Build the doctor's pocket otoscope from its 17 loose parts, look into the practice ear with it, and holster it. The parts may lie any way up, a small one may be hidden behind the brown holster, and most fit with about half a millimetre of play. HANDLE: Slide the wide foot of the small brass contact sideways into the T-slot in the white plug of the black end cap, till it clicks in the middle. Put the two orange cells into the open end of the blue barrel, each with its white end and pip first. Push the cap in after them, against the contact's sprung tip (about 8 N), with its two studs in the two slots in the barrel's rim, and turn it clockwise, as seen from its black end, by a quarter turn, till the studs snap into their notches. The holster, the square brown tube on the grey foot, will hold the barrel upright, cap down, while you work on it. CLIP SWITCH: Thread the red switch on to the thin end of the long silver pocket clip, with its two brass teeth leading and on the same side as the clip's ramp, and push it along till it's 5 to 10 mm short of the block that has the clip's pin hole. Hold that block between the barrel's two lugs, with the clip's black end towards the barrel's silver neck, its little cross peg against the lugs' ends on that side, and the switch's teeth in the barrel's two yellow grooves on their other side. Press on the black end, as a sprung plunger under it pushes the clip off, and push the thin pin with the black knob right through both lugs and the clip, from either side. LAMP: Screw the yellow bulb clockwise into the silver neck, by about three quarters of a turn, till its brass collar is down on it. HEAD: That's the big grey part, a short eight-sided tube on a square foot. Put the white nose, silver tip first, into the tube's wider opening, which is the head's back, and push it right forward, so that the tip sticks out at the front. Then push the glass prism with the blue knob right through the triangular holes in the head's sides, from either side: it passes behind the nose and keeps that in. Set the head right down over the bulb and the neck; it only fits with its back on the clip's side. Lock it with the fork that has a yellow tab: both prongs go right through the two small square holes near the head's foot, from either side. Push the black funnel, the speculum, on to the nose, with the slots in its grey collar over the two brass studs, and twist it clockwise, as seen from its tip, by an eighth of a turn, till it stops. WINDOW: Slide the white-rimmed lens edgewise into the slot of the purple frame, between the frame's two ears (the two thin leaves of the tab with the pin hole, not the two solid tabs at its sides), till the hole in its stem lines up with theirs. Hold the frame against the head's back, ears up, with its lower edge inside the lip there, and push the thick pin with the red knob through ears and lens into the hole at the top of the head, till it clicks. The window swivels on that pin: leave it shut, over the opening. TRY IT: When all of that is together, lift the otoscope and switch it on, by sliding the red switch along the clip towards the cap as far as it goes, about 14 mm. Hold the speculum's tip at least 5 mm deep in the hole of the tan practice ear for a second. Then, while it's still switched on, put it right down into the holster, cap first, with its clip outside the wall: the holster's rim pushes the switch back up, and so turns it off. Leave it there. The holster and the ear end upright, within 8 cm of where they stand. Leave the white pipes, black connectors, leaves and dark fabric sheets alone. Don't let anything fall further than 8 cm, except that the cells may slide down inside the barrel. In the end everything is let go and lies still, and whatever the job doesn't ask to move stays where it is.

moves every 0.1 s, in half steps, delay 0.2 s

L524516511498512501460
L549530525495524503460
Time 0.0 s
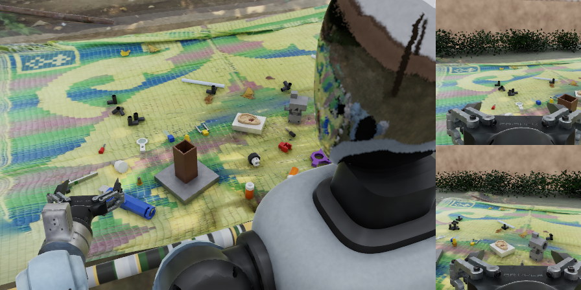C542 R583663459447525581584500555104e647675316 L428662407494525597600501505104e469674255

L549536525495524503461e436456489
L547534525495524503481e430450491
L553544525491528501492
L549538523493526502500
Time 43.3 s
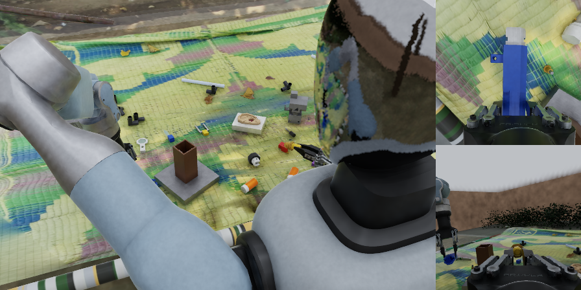C542 R545673445418496557556507582015e676629368 L444703434527596504521490597036e433575362

R486486504533500481490e499534477 L502480515500482481490e470530482
R488488505531502480490 L505478518500482481490
R487490502531500480490 L504480516499482483490
R485484502533498481490 L503480518499482483490
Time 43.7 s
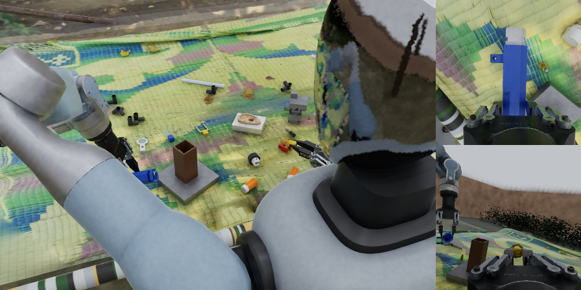C542 R542672446417496556555478581015e676633366 L446699437538592506506490599036e428580359

R486488506531500480490 L500482515497482482490
R486488506531500480490 L502482515497482482490
R487488502533500481490 L502482515497482482490
R487488502533500481490e494524492 L502482513497482482490
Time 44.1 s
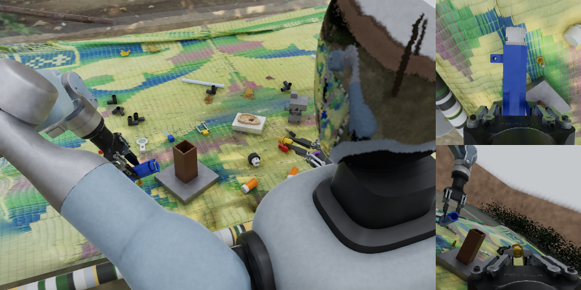C542 R539671446416496554549451572015e675636365 L447695440549587510492493599036e426583358

R485490502531500482490e494524494 L502482515497482482490e483522488
R486488504532500483490 L502482515496482484490
R484488504533500481490 L504482516497482482490
R486490504531502480490 L504480514497482482490
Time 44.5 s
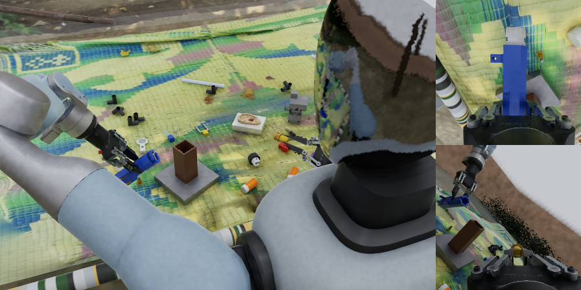C542 R536670447415496553540428557015e674640364 L448691442558580514479498598036e423587357

R484488504531500480490 L500484513497482482490
R485490502533500481490 L502482513497482482490
R484490504533500481490 L502484513495482484490
R485492502531500480490 L502482513495482484490
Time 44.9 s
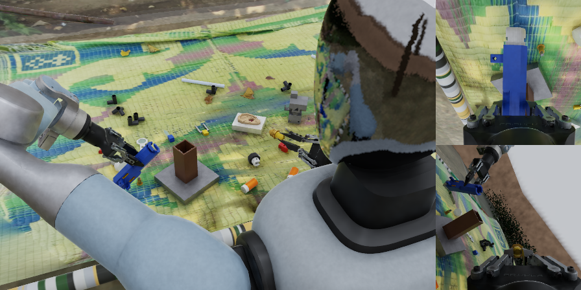C542 R534669448415496553527411537015e673642365 L450688445565573520467504594036e421591355

R484490504531500480490 L504482514495482482490
R485490502531498480490 L502484513495482482490
R485492502531498480490 L502486513495482482490
R484492504533500481490e492514506 L502484513495482482490
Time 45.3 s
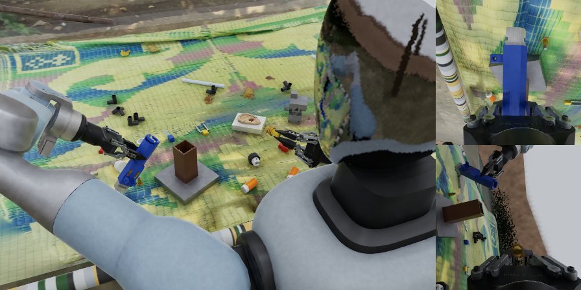C542 R531668449415496552513402514015e672644367 L451684447571565526456513589036e419593354

R484492504533500481490 L503484511495484482490
R486492504531500480490 L503484511497484482490
R491494501518500489490 L501490509499490491490
R489494501516500490490 L502490507497490491490
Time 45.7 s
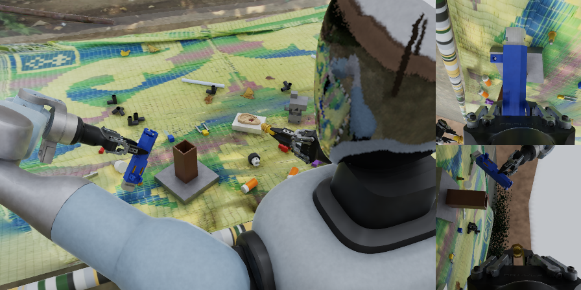C542 R529667450414497551498401490015e671646368 L452681450575557533447523582036e418596352

R487496500524500484490 L507486511496488486490
R491494501521500487490 L504490507497490489490
R491496501521500487490 L505492506495490488490
R489496503526500483490 L505486510496486484490
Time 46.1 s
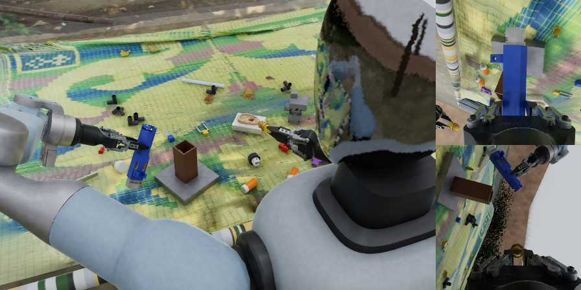C542 R527666451414497551488404475015e670647370 L452679452577552537443530576036e416598350

R491494503518500489490 L502490507497490489490
R494496500505498497490 L502494501499496496490
L503494503
L501492502
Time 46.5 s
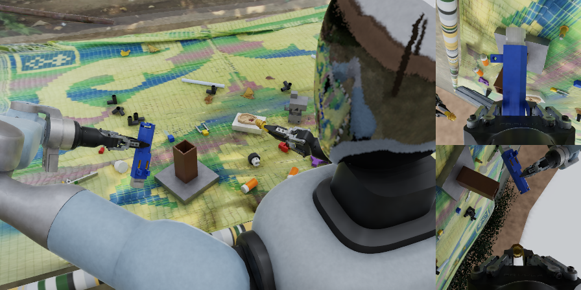C542 R526665452414498550480410462015e669647371 L453678453577548541440536571036e415599348

L501492502
L501492502
L501492502
L499492504
L499494504
L499494504
L501494504
L501494502
L501494502
L501494502
L499494504
L499494504
L499494502
L501494502
L501496502
L499496502
L501496502
L501496502
L501494502
L501494502
L499496502
L499496502
R495498503514500490490 L502490507499494491490
R490494505529500482490 L505486512495486484490
R488492507533500481490 L503488511493484481490
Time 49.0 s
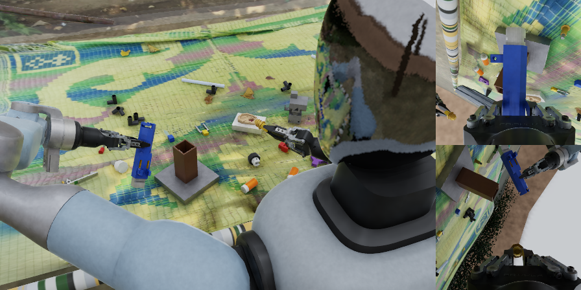C542 R525665452413498550479411460015e669648372 L453677454578547542440537570036e415599348

R486494504531500480490 L506488508493484481490
R486494504531502480490 L505490510493484481490
R486492504533500481490 L508488509493486481490
R484492504533498481490 L508490509493486481490
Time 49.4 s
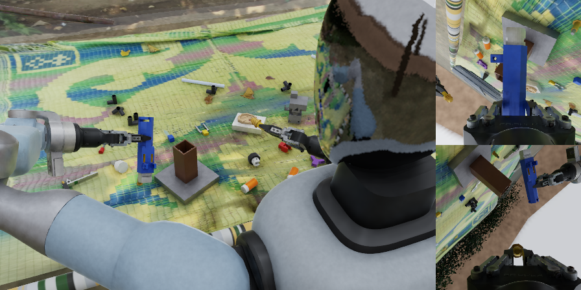C542 R523665453413500549467427441015e668648374 L453674457578539549437548561036e414601346

R488494507532500478490 L507488511493484481490
R488496507532500478490 L506490508493484481490
R486492504533500481490 L508488509493486481490
R486494506531500480490 L508490509493486481490
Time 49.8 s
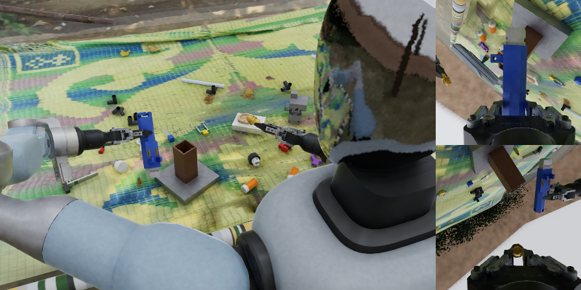C542 R521663455413501549457449425015e666650377 L454672459576531557438559551036e412603343

R486496506531500480490 L508490509493484481490e490516478
R488492507533500481490 L508490509493484481490e491516476
R488494507532498478490 L510488509494486479490
R487494509532498478490 L510488509494486479490
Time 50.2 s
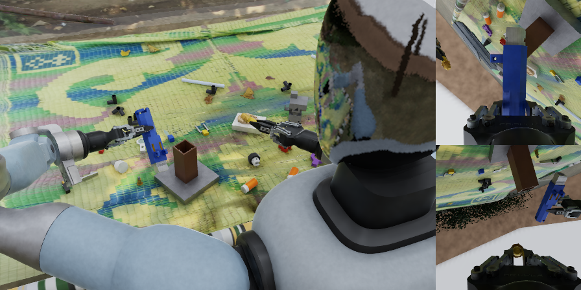C542 R518662456413503549452476416015e665651380 L454670462573525564441570540036e411605339

R487492509531500480490 L506490508491486481490
R488496507531500480490 L508490509491486481490
R488494507534498479490 L510488509493486481490
R488494507532498478490 L510492507493486481490
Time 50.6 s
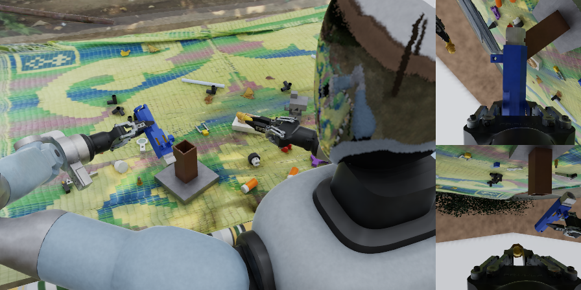C542 R515661457413505549451504413015e663651383 L454668465568519571447580530036e410606336

R487494509531498480490 L508492509494486479490
R486492506533498481490 L508490509494486479490
R488494507532498478490 L508492509493486481490
R486494506532498478490 L508490509495486482490
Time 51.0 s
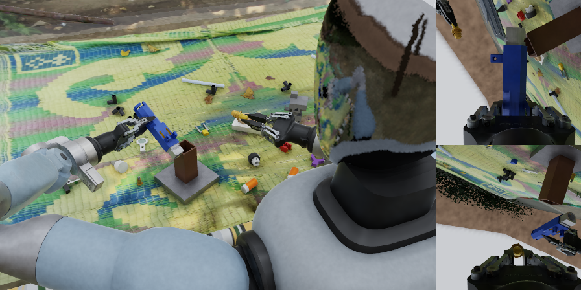C542 R513659459413507549456533416015e661652386 L455666467562514577456588520036e409608333

R486492506531496480490 L508490509495486482490
R486496506531496480490 L508492509494486479490
R487494509532498478490 L507492511494486479490
R486496506532496478490e494472532 L508492509493486481490
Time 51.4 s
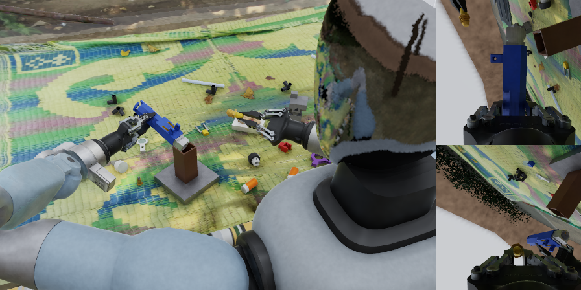C542 R510658460413510549465558426015e659651390 L455665469555509583467594511036e408609331

R486492504532496478490e498428554 L508492509493486481490e498516487
R489494509532496478490 L510492509494486479490e497518489
R488492507534494477490 L507492511494486479490
R487494509534494477490 L510494509496488480490
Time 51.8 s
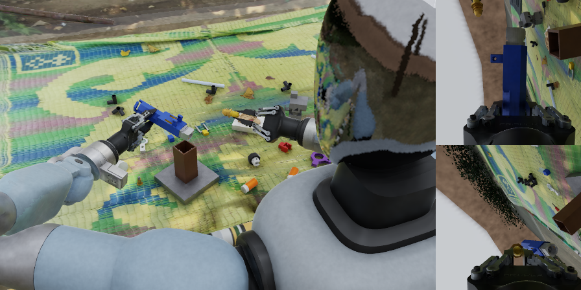C542 R507657461414512549477577441015e658642398 L455664472547507588480598503036e408611329

R489494509535494475490 L508492509496486480490
R487492509535494475490 L508496509493486481490
R487494509533494475490 L510494509493488481490
R486494510532494476490 L507496511494486479490
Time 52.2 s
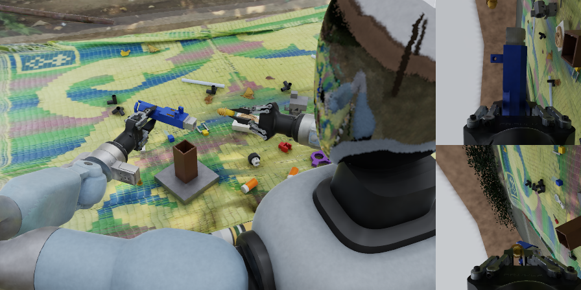C542 R504656462414515549494591460015e652616411 L455664474538505593494600497036e408613329

R484492512534494477490 L510498509496486480490
R480498511524496482490e434418526 L513498506496492486490
R479498508514496490490 L509498505499496491490
R481500507511498493490 L503496505500496494490
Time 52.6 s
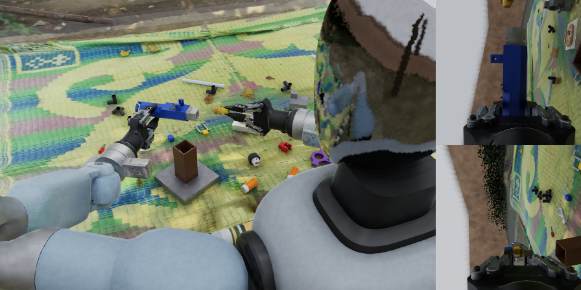C542 R500656463415519549511598481015e640596419 L456664476529505596508599492036e408614330

R485500508508498494490e457464512 L503498503500496494490
R484502504506498495490e450456512 L503496503499496496490
R486498506507498496490 L505496504499498496490
R486500504507498496490 L505496504499498496490
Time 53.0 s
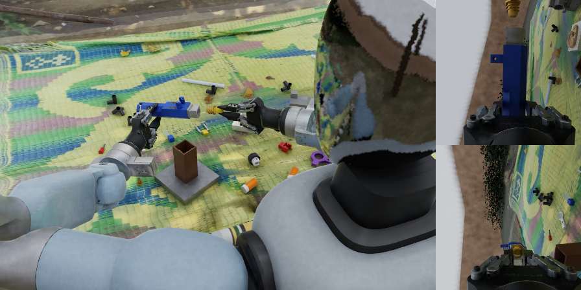C542 R496656464415520549516598488015e631588422 L456664477526505596513599491036e408615330

R488498505507498496490e456466505 L503498503499498496490
R493498502e463468503 L504498501
R498496501
L501496502
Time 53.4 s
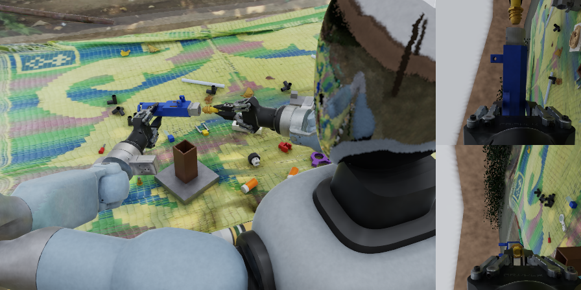C542 R494656465415521549519598492015e625582423 L456664477525505597516598491036e408615331

hold
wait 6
R498502499499502502490
hold
R497506495e478486504
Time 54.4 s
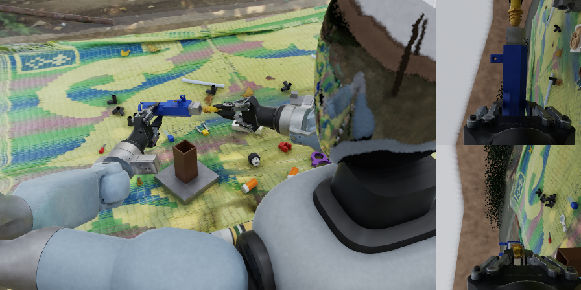C542 R494656465415520549519598493015e623581423 L457663477525505597516598491036e408615331

R499502498e479484502
hold
hold
hold
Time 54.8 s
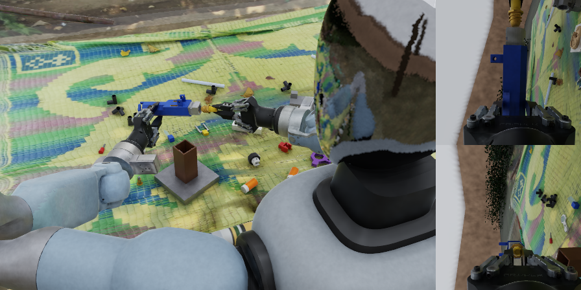C542 R493656465415520550518598492015e620579423 L456663478525505597516598491036e408615331

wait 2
R499500498
R498500499e467474498
Re457466497
R496500499
R498502501
R497500503e471482499
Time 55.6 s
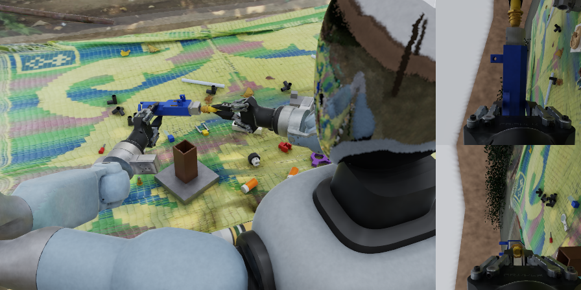C542 R493656465415520549518598492015e615575423 L456663478525505597516598491036e408615331

R497500503e465478498
R495500503
R497502503
R495500503
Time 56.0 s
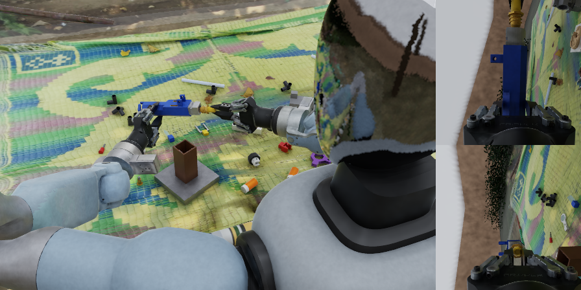C542 R492656465415520549518598492015e611572423 L456663478525505597516598491036e408615331

R495502503e473488500
R489502503e466488500
R486502504
R491500503
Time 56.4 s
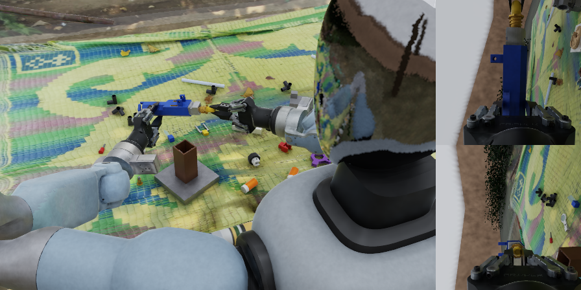C542 R491657465415520549518598492015e608571423 L456663478525505597516598491036e408615331

R489502503
R486502504
R489502503e477496501
R489502501e477496501 L505500497
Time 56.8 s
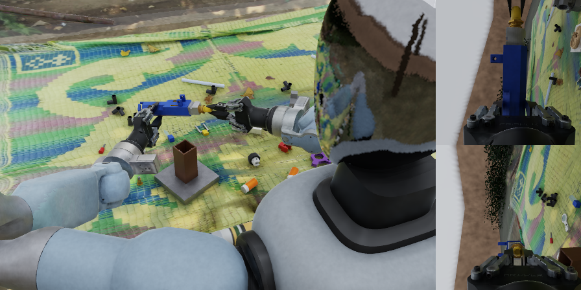C542 R489657466416520550519598492015e605570423 L456663478525505597516598491036e408615331

R500500500 L507500498
R500500500 L509498499
L509498499
L509498499
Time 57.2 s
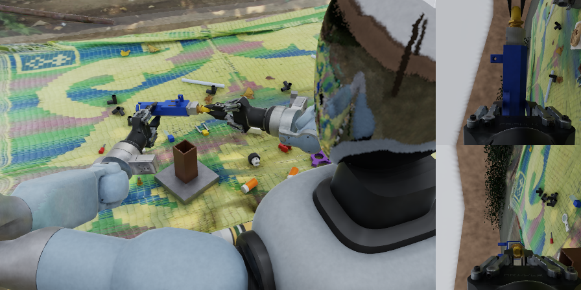C542 R488657466416520550519598492015e603570423 L455664478524505597516598491036e408615331

L509498499
R498500499484504504490 L509498499
R498500499469506507490 L509498499
R498498499464506510490 L509498499
R498498499464506510490 L509498499
R499498498464506510490 L509498499
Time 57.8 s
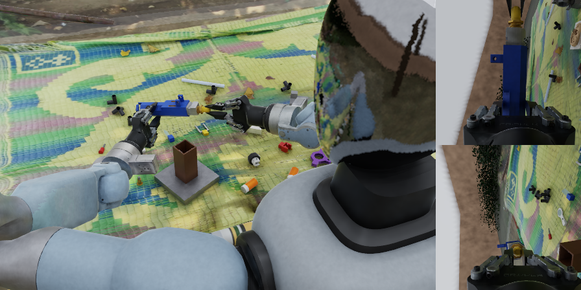C542 R489658467416524549515596477015e606570422 L455664478524505597516598491036e408615331

R500498500464506510490 L509498499
R498498499464506508490 L507498498
R498496499464508508490 L507498498
R498496499464508510490 L506496500
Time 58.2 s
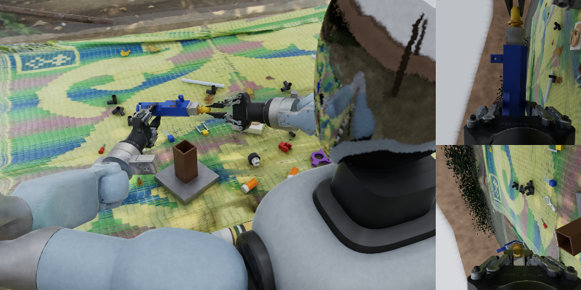C542 R489658467417532545506587451015e612570421 L455664478524505597516598491036e408615331

R498496499464506510490e536518499 L506496500
R498496499465506510490e534520498 L506498500
R498496501465506510490 L504498499
R498496501464506510490 L504498499
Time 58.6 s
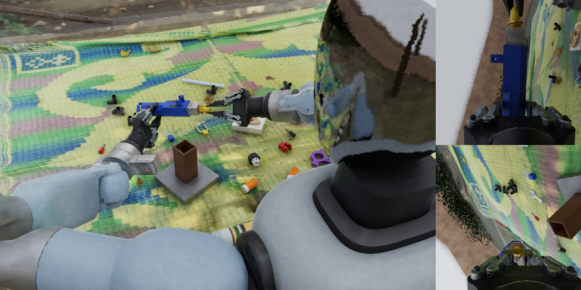C542 R489659467417538540498570429015e619572421 L456664478524505597516598491036e408615331

R498496501464506510490 L504498499
R498496501464506510490 L504498499
R498496501465506510490 L504498499
R498496501465508510490
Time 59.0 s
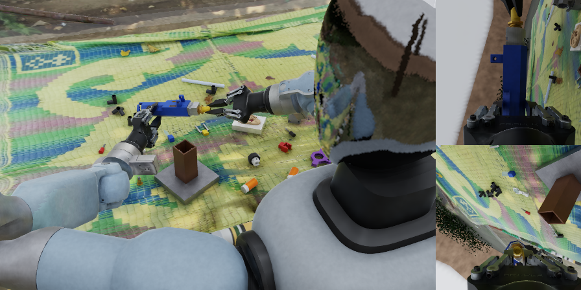C542 R489659467416543533490548413015e623575420 L456664477524505597516598491036e408615331

R498496501464508510490
R498494501464506510490e522528505
R499494502465506510490e520530504
R498494501465508512490
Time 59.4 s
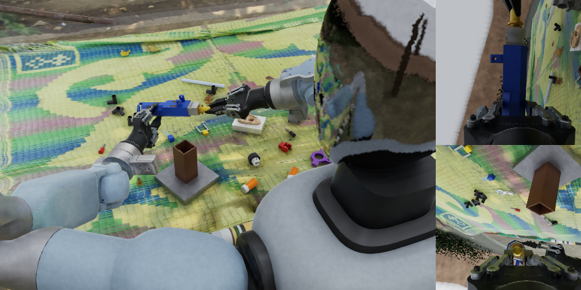C542 R489660467415546526483522404015e626578420 L456664477524505597516598491036e408615331

R497496503464508510490
R497496503464506510490
R499494504465506510490
R499496504465508510490
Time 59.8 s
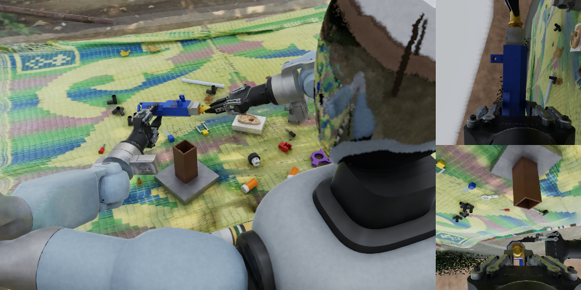C542 R489660466413546518477494403015e629583421 L456664477524505597517598491036e408615331

R499496504464508510490
R499496504464506510490e509532505
R499496504465506510490e511532505
R499496504463508512490
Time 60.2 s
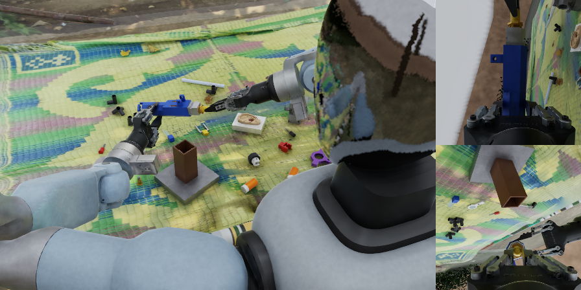C542 R489660466411544510473466410015e631587422 L456663477525505597517598491036e408615331

R499496504463508512490
R499496504465508510490
R499496504465508510490
R499496504464506510490
